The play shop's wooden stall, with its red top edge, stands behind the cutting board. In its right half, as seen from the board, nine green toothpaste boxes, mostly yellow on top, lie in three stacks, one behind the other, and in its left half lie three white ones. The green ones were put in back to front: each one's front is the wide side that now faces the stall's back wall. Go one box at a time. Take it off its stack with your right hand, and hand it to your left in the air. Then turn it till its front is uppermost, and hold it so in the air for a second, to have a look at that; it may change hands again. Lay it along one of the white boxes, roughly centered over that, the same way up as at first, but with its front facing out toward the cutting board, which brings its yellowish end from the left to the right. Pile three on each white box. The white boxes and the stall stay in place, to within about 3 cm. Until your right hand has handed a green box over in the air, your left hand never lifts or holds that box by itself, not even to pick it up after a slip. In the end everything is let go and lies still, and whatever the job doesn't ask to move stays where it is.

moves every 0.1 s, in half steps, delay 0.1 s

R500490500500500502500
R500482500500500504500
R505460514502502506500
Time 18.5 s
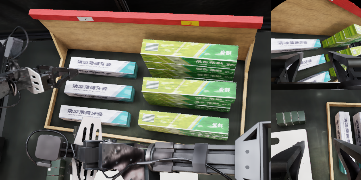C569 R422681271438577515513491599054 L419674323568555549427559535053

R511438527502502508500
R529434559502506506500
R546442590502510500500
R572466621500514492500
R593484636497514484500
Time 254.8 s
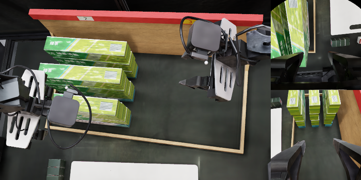C569 R490652308423562511515500599053 L417654285499600500514500599052

hold
hold
hold
hold
hold
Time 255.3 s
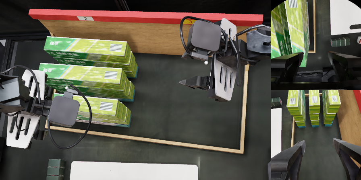C569 R490652308423562511515500599053 L417654285499600500514500599052

hold
hold
hold
hold
hold
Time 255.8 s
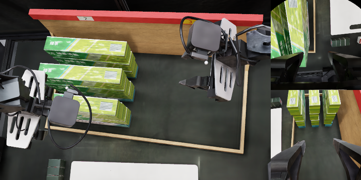C569 R490652308423562511515500599053 L417654285499600500514500599052

done
